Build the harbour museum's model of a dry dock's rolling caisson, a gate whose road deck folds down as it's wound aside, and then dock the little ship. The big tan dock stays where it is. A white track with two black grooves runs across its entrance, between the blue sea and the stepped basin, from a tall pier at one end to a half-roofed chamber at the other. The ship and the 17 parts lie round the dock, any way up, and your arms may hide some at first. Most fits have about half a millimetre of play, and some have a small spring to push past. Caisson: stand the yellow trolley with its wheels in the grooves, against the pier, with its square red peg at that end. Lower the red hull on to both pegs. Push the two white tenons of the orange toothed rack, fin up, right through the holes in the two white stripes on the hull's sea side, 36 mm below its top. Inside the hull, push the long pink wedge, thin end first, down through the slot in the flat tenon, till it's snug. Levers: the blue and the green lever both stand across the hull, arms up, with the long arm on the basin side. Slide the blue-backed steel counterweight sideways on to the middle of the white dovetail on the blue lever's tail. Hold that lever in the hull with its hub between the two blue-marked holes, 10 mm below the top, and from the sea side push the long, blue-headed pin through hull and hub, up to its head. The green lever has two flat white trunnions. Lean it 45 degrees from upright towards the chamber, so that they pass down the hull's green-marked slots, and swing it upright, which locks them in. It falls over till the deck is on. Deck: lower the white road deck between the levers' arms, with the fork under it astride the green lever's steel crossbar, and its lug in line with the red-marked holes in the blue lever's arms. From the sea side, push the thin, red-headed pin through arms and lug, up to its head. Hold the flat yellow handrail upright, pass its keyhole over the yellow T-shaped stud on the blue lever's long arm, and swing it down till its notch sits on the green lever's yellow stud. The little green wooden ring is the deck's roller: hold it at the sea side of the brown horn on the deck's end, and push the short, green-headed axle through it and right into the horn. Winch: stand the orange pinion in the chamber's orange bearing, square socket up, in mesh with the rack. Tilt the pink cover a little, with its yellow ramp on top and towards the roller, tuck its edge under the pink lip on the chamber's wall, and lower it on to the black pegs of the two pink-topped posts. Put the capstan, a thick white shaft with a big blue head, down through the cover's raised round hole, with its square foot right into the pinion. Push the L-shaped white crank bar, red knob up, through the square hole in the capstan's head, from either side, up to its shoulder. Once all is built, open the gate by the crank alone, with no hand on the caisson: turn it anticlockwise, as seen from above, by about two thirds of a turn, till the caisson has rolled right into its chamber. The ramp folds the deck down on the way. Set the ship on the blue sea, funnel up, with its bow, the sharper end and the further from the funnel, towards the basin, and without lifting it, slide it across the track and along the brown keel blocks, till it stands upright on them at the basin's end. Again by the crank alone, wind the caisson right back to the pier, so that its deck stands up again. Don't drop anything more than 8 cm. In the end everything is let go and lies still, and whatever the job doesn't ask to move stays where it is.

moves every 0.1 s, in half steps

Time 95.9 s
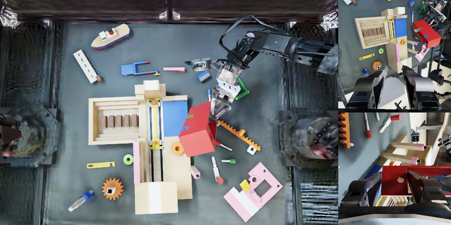C584 R531642263462555426476416451046 L440579249550586498586450493027

R480486503496496533490
R480486503496498533490
R480486504496500533490
R481486506496500533490
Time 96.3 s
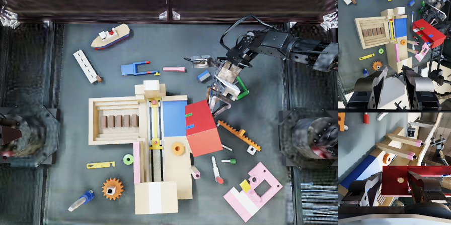C584 R527641265452545425496413451046 L440579249550586498586450493027

R481486506498500530490
R484486508499502528490
R487488504499502523490
R487488506499502522490
